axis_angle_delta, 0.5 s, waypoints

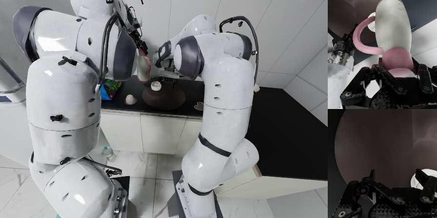R 660 -161 73, -1 0 -100, 25 97 0, 88. L 745 22 317, 34 -43 -84, 78 63 0, 62. Camera -114 8 611, 69 -14 -71, -13 -99 7

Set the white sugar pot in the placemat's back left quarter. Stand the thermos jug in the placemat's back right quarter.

right position: -9.9 -16.1 -0.5; rotation: -0.01 0.03 -1.00 6.6
left position: -1.5 -18.1 -0.4; rotation: 0.02 0.00 1.00 32.1; gripper: 2.1
